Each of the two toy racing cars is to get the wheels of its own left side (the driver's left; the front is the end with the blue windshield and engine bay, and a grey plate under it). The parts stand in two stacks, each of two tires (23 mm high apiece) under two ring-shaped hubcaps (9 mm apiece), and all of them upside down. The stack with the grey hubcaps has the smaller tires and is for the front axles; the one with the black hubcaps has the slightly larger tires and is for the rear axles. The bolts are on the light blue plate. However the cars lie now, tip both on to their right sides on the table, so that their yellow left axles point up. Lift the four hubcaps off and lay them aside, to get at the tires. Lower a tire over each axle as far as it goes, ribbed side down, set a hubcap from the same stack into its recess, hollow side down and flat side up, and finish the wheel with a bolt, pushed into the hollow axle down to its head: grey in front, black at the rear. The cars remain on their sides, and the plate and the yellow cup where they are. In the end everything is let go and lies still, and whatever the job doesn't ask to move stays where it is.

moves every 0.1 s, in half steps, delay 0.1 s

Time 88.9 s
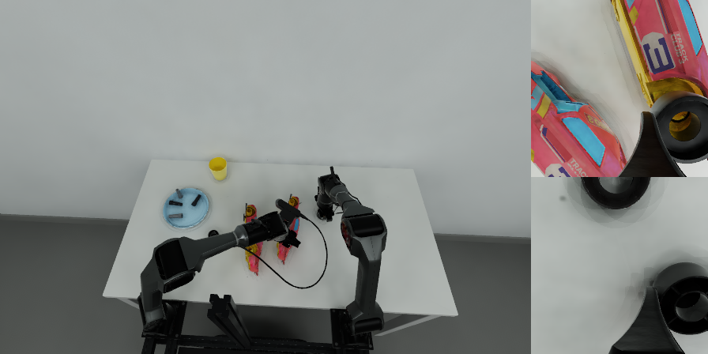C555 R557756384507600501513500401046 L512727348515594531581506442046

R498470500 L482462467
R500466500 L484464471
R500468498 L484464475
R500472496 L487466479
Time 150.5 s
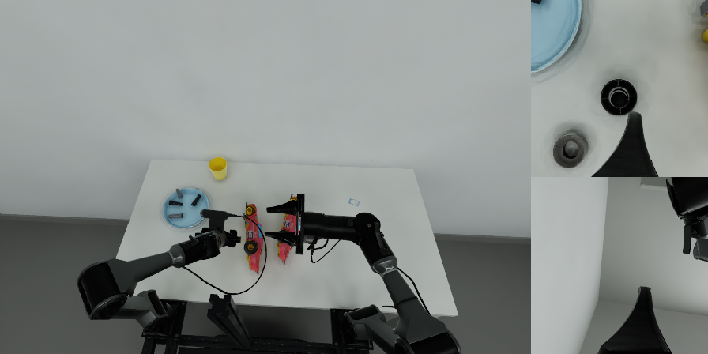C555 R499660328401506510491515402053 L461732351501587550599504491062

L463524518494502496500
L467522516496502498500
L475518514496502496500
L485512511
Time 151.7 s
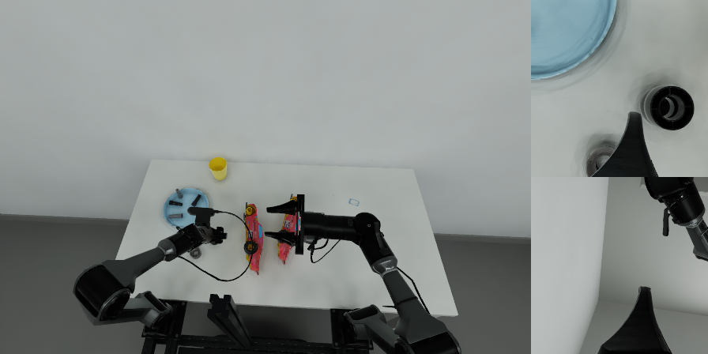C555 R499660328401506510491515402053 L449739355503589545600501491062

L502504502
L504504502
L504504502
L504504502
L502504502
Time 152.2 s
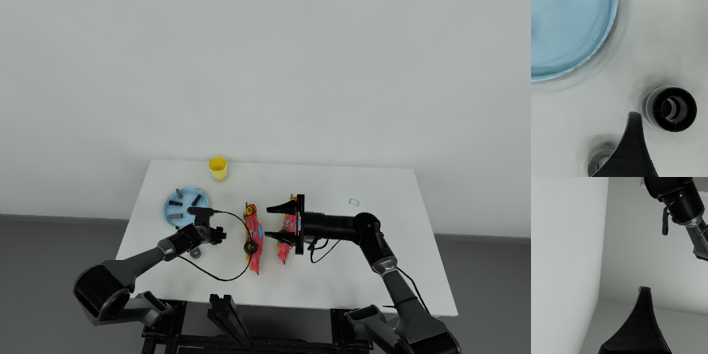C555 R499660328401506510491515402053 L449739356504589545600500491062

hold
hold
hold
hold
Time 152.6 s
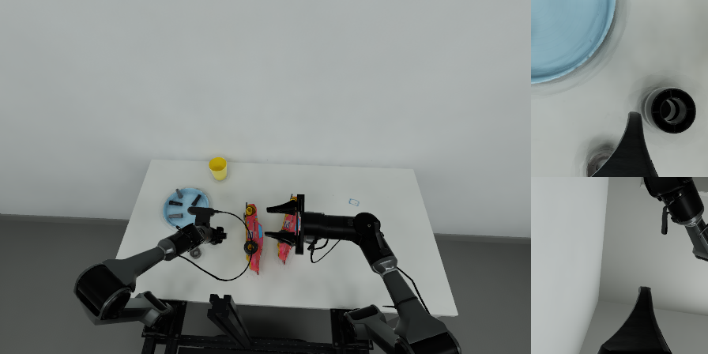C555 R499660328401506510491515402053 L449740356504589545600500490062

hold
L500508502
L502518504
L502528508
L503530510
L501526510
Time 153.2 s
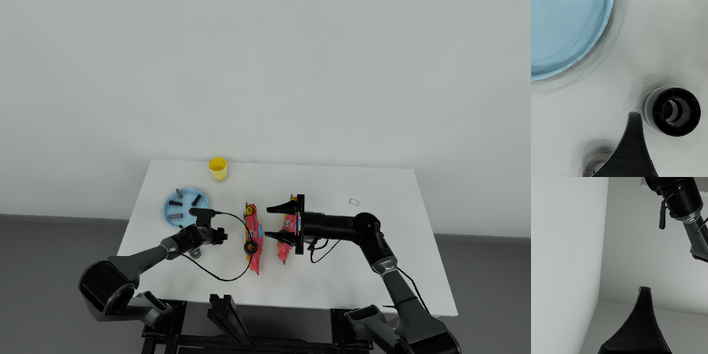C555 R499660328401506510491515402053 L450743356504590544600500490062

L500520508
L500516508
L500514508
L500514508
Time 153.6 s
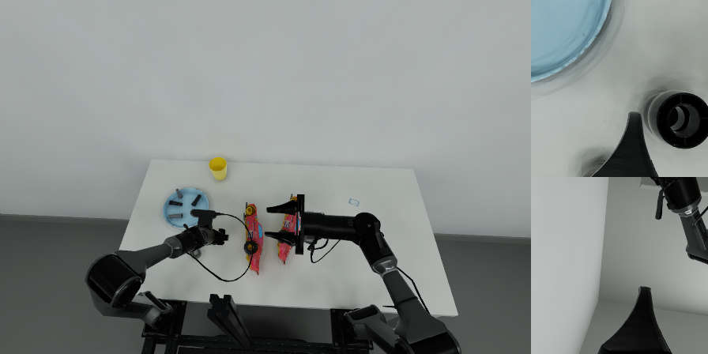C555 R499660328401506510491515402053 L450747357504590544600500490062

L500516506
L500512504
L500506504
hold
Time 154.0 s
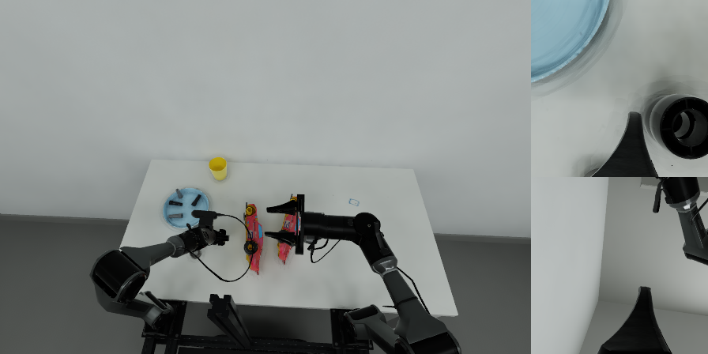C555 R499660328401506510491515402053 L450749358504590544600500491062

hold
hold
hold
R500502502502500500509 L500498502500500502471
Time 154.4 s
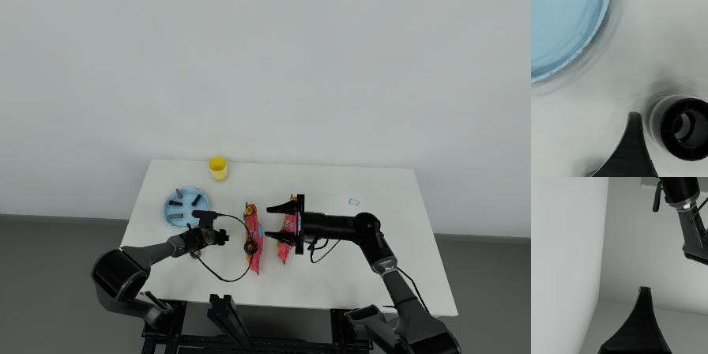C555 R499660328401506510491515402053 L450750358504590544600500491062

R498502502502500500509 L500498500500500500471
R496506506504500500505 L500498500500500500483
R497508510506500500500 L500498502500500500490
R495510514508500500500 L500498500500500500490
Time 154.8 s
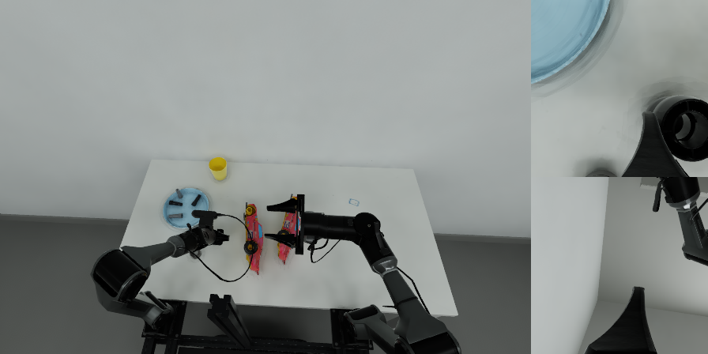C555 R499660328401506510491517402062 L450750358504589544600500490044

R493512516508500500500 L500498500500500500490
R493512518506500500500 L500488502
R493512518506500500500 L500476502
R491512519506500500500 L510450497501500492490
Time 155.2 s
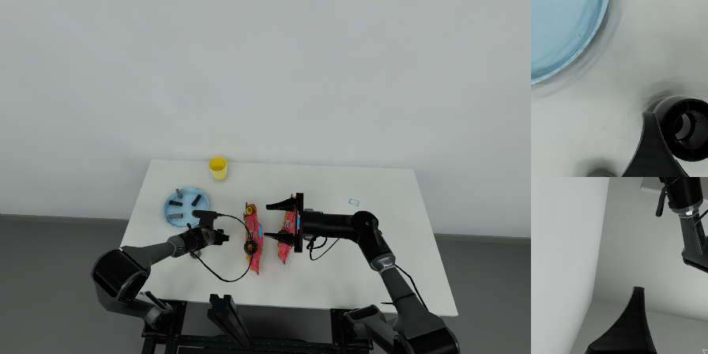C555 R499661330401507510492521403062 L450750358504590544599500490044

R491510517506500500500 L522424493505500484490
R493508514 L522434495505500484490
R495506514504500502500 L529432490505502478490
R493506514504500502500 L537428486506502474490
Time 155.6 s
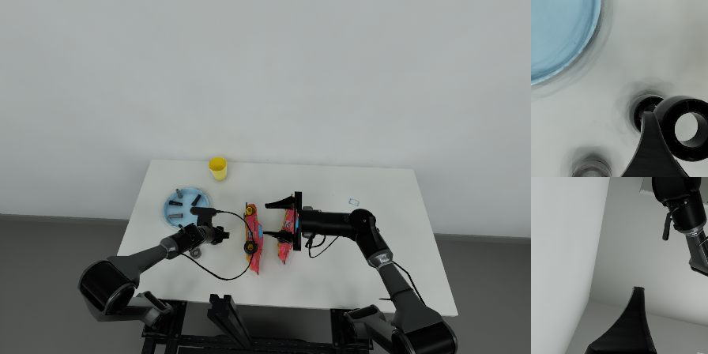C555 R498663332401508509493525403062 L452741357510589545599494489044

R493506514504500502500 L539426484508504471490
R493506514504500502500 L541422483508504467490
R493506514506500502500 L545418481508506465490
R493506512 L541422483508506467490
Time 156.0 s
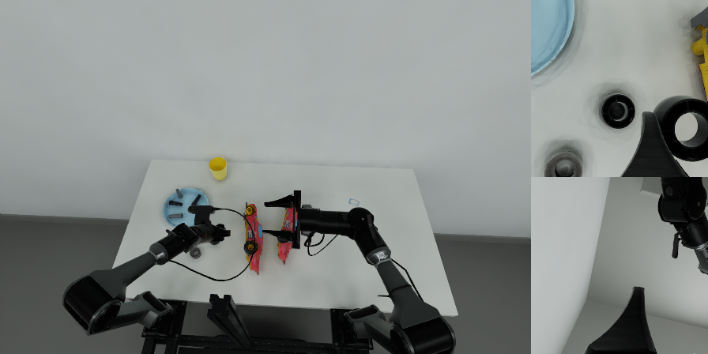C555 R498664333401508509493527404062 L458731354524585548597480488044

R493506512506500500500 L541418483508504465490
R493506512 L541416481508506465490
R493506512504500500500 L537422482508506467490
R493506514506502500500 L537418482508506465490
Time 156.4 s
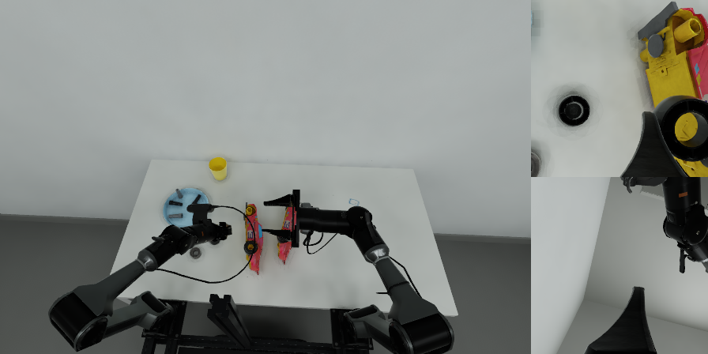C555 R497665334401508509494529405062 L464720351540578549592463484044

R491506515508500501500 L537412482510506463490
R493504514506502502500 L533418484508504467490
R493504516506502502500 L533416482510506465490
R493506514 L535412480510506463490
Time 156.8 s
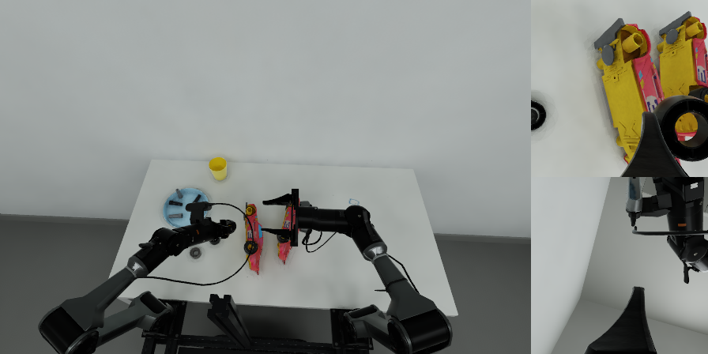C555 R497666335401508509494532406062 L469710349552569550584450480044

R491506515504502500500 L531418482508506467490
R489504515 L531412482510506465490
R489504513504502500500 L531408480510506463490
R489502513 L527416480510506467490
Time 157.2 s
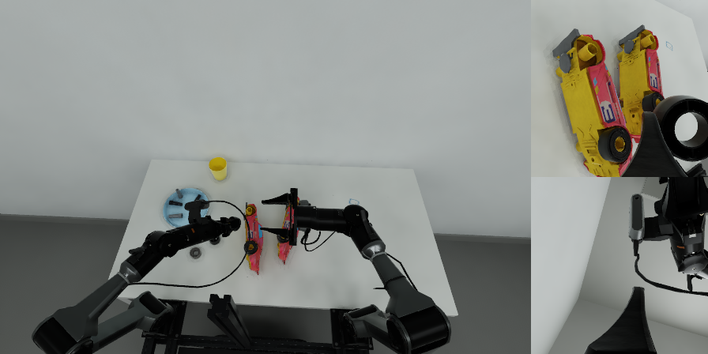C555 R496667336401508509495534406062 L475697345566556550573436476044

R487500511 L527412480510506465490
R485498511 L527406480510506463490
R487498511 L523412483510506467490
R489498511 L519414483510504469490
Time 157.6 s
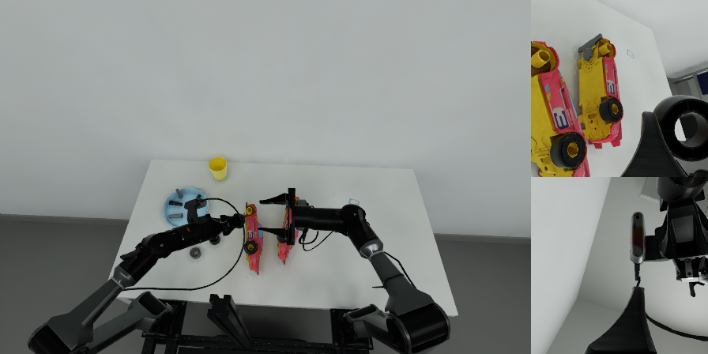C555 R495667337401508509495535406062 L479688343575544550562426472044

R489498509 L515422485510504471490
R489498509 L513428485508504473490
R489498509 L511436487509504477490
R491498509 L509444489509502479490
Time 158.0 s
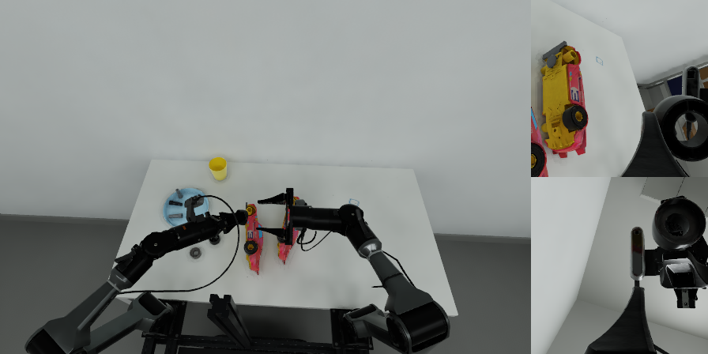C555 R493667337401508509495535406062 L482677341582530548549418469044

R493498508 L505458492507500486490
R493498508 L504462494507500488490
R491498511 L502464494505500490490
R489498511 L501460492505500488490
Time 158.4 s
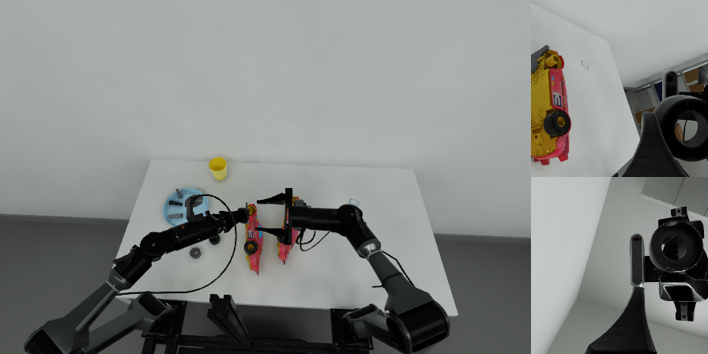C555 R493667337401508509495535407062 L484673340584525548543416467044

R491498509 L501460492505502488490
R492498506 L503460492505502488490
R492498504 L501466492505500490490
R490500505 L500474494506500494490
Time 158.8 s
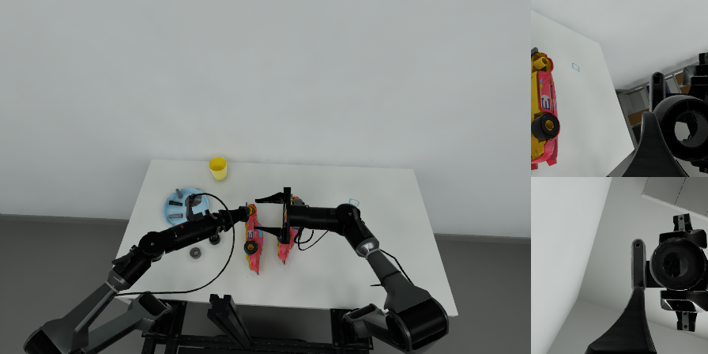C555 R492667338401508509494535407062 L484670339585521548540415466044

R492500504 L498478494506500496490
R494500506 L498478496506500496490
R496498506 L498478496506500496490
R496498504 L498480496504500496490
